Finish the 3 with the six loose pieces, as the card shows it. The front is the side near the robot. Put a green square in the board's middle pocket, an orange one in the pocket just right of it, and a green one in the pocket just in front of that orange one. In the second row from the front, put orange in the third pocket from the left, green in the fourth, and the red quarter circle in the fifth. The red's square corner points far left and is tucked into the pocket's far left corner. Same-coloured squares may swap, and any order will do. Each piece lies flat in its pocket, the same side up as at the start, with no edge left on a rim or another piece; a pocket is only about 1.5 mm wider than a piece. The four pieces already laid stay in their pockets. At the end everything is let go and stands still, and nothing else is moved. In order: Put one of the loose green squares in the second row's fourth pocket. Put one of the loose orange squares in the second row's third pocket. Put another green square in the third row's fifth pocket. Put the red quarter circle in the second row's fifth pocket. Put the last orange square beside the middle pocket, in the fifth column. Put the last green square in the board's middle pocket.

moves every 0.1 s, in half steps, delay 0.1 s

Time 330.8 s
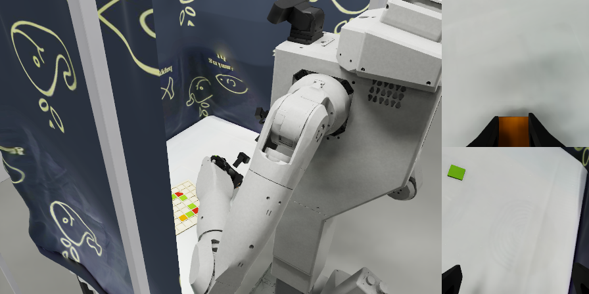C534 R536704580438563547526460588089e645696481 L512729523541575552567513427024e498693387

L494492485504478491490
L476488486506468490490
L492490486504476491490
L469488485506464492490
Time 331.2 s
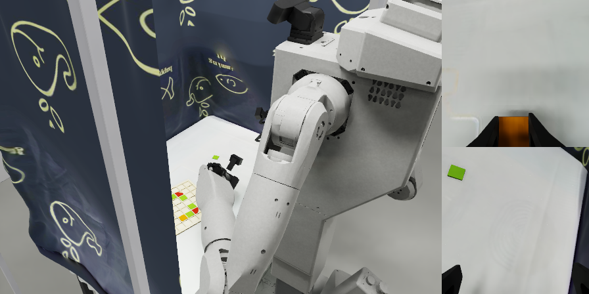C534 R536704580438563547526460588089e645696481 L505729520531572562581513443024e506693379

L466492480507454488490
L443488478511442487490e614512470
L455494477511442485490e630518484
L455494479512438482490e645522499
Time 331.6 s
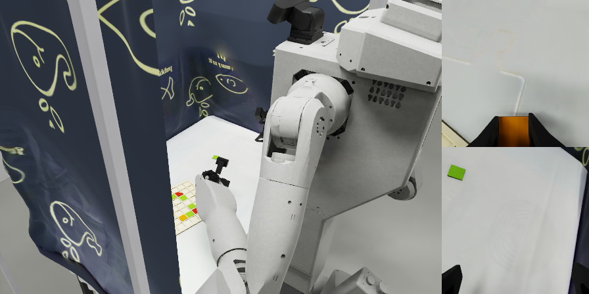C534 R536704580438563547526460588089e645696481 L492728516512569572595514471024e519693374

L447492479514434482490e651522516
L443492478514434484490e649522533
L445492481514434484490e644522553
L442490482515434486490e641522573
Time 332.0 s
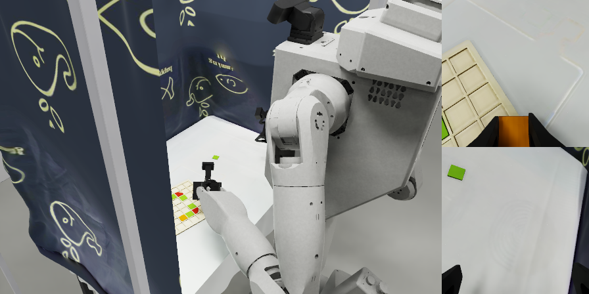C534 R536704580438563547526460588089e645696481 L480729511485564575599509512024e542697377

L435488482515432486490e638522594
L436490484515436486490e626518603
L438490483515438486490e614516611
L453494487513450488490e589510595
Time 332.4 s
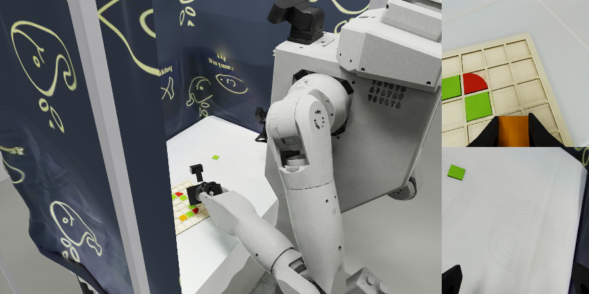C534 R536704580438563547526460588089e645696481 L469728508463561570590503544024e561700388

L467496492512462491490e567506575
L490504501508482492490e539502546
L504504507505496495490
L503498505
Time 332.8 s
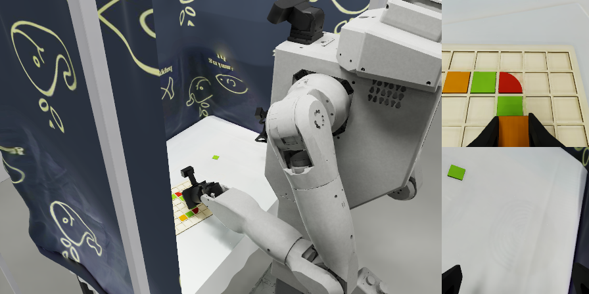C534 R536704580438563547526460588089e645696481 L463730506452560564579497562024e571701400

L501492504
L502490506
L502488506
L499490504
L499492502
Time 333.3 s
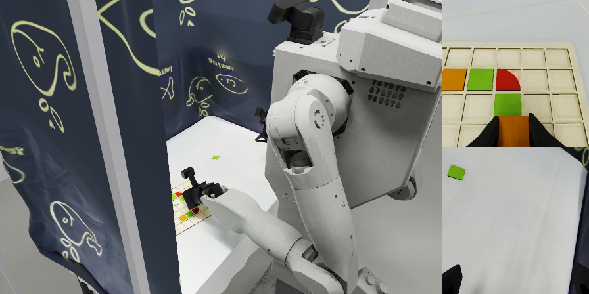C534 R536704580438563547526460588089e645696481 L464730506452560564579497562024e572701400

L501496502
hold
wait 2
L500506500502502499509
L500512500
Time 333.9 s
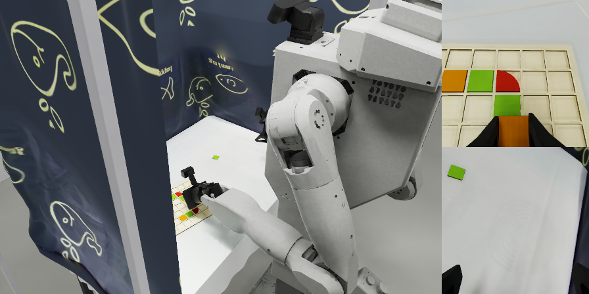C534 R536704580438563547526460588089e645696481 L464730506453560565579496561024e571701400

L499516498500504500500
L499516498
L500512492
L499508488
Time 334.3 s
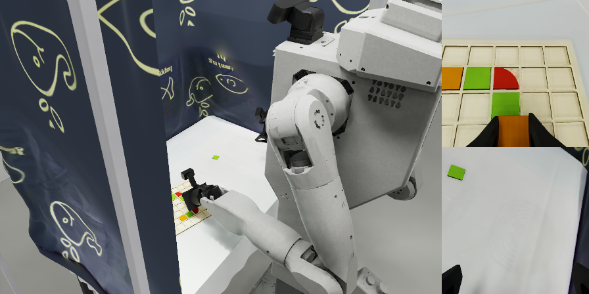C534 R536704580438563547526460588089e645696481 L464732506454559566580496560024e571701399

L499506490
L502506493
L502504499
hold
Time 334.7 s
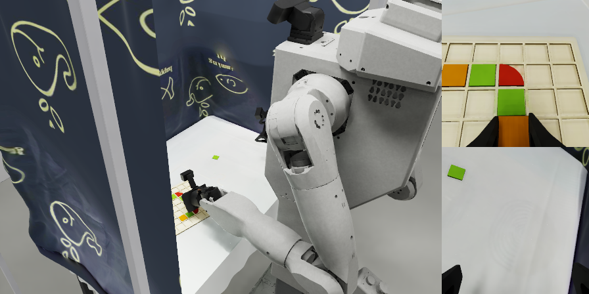C534 R536704580438563547526460588089e645696481 L463732505453559566580496560024e571701398

hold
L501504498
L501504496
L502504493
L500502492
L498502492
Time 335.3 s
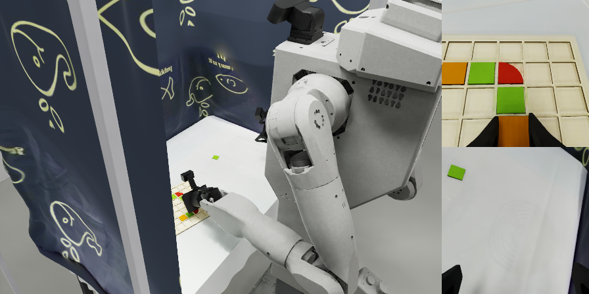C534 R536704580438563547526460588089e645696481 L464733504454559566580496560024e571701398

L499500496
hold
hold
hold
L500500500500500500514
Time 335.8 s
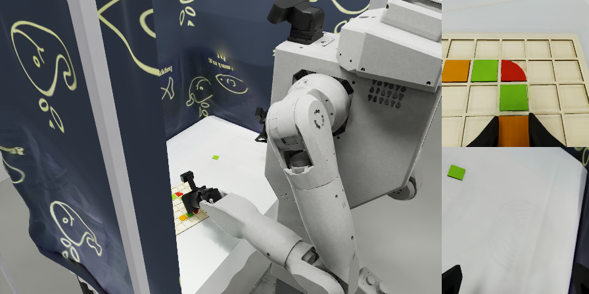C534 R536704580438563547526460588089e645696481 L463733504454559566580496560024e571701397

L500500500500500500506
hold
hold
hold
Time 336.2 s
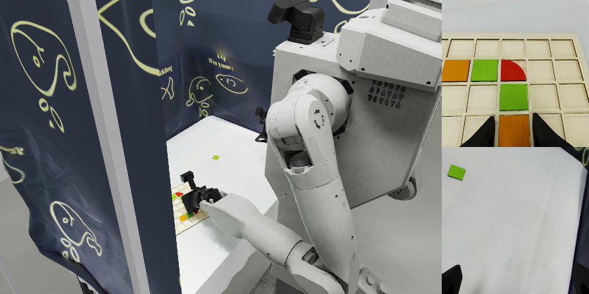C534 R536704580438563547526460588089e645696481 L464733504454559566580496560031e571701397

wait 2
L500488500500500500507
L500478500500500500507
L505472517499506502514
L511476532499512502511
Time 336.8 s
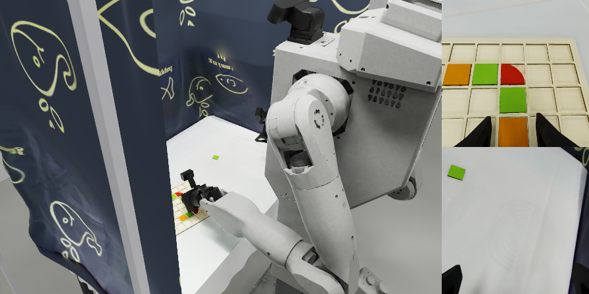C534 R536704580438563547526460588089e645696481 L464730504454559566580496560039e570701397

L525482572495530503506
L531484602491542506500
L530486614489546507500
L521488612490544509500e380528540
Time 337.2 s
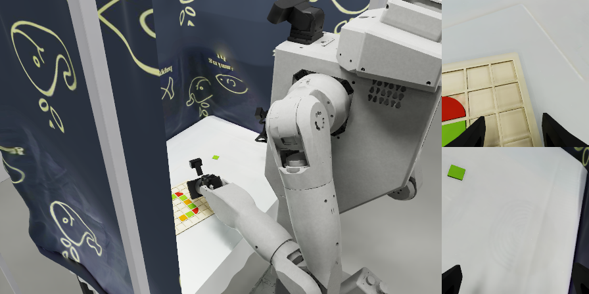C534 R536704580438563547526460588089e645696481 L473728520470562573592498540046e558704397

L524490614490546509500
L530492622490548509500e370518565
L536494631489552507500e362512580
L535496640488554509500e354506598
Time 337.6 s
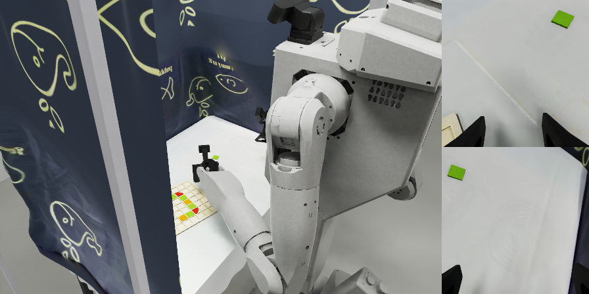C534 R536704580438563547526460588089e645696481 L480727539489565575599502513046e538708405

L538494651488558509500e347496617
L545496662486564510500e342486639
L544498660486564510500e352480646
L541498657487562512500e363472654
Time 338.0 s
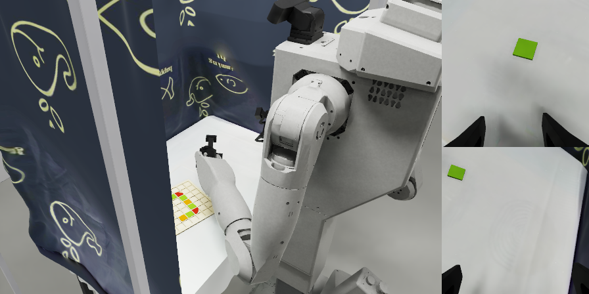C534 R536704580438563547526460588089e645696481 L486728556505569572599504489046e522708417

L531502635488554509500e389472637
L528502617492544508500e414474622
L514504583494530508500e445480589
L501506549498516507500e475488554
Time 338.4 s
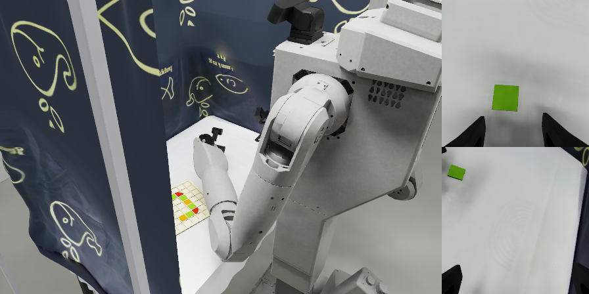C534 R536704580438563547526460588089e645696481 L492730572520573565594505466046e509706431

L493500520
hold
L501506498
L499504498
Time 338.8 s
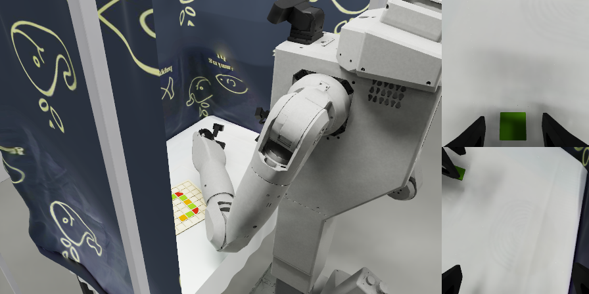C534 R536704580438563547526460588089e645696481 L492730577522573564592506461047e506705437

hold
hold
L497514505
L496530507
L498530507
